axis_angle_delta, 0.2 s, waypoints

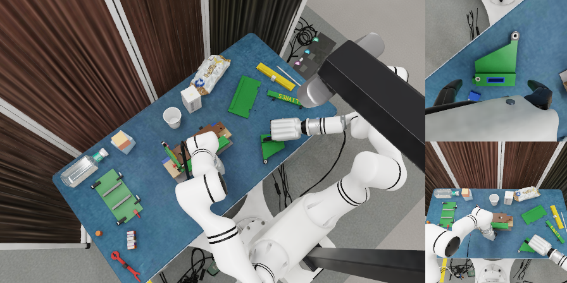R 279 -243 108, 0 0 -100, 57 82 0, 98, tips -7 44 130, -8 157 136, -15 88 81, -33 87 76, -52 92 73. L 414 31 93, 80 -19 -57, -57 6 -82, 7, tips -7 83 134, -5 116 141, 6 89 89, 23 90 84, 42 97 82. Camera 139 207 1201, 26 -21 -94, -64 -77 0

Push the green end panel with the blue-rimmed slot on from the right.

right position: 0.0 0.0 0.0; rotation: -0.33 0.34 0.88 0.3; gripper: 10.3; thumb: 0.0 0.1 0.0; index: 0.0 -0.1 0.0
left position: 0.0 0.5 0.0; rotation: -0.87 -0.45 -0.21 0.3; gripper: 0.0; thumb: 0.0 -0.1 0.1; middle: 0.0 0.0 0.0
